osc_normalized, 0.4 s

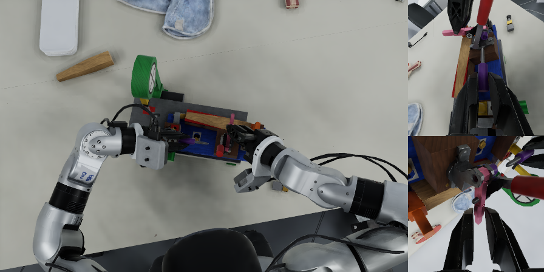R 284 -95 151, 72 44 -53, 3 75 67, 10. L 284 4 137, -8 -89 -45, -81 32 -49, 10. Camera 81 8 926, 25 -5 -97, -21 -98 0

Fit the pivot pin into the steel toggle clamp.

[-0.002, 0.003, 0.000, 0.003, 0.001, 0.003, 1.00, -0.024, -0.055, -0.005, -0.003, -0.013, -0.015, 1.00]
